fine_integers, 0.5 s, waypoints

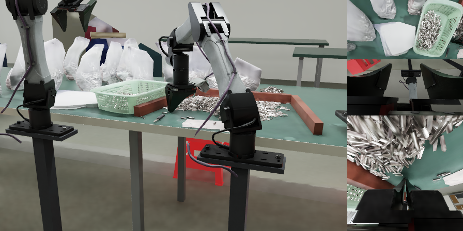R 326 -2 14, 0 0 -100, -67 -74 1, 4. L 277 357 300, 47 1 -88, -1 -100 -1, 87. Camera -800 -424 340, 90 33 -28, 35 -94 0
32615,-248,1395,29264,-11304,-53,416,27658,35660,29984,-30379,152,-7575,8700

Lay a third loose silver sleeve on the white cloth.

26795,-7724,6550,31400,-2799,520,0,27649,35655,29989,-30381,151,-7576,8700
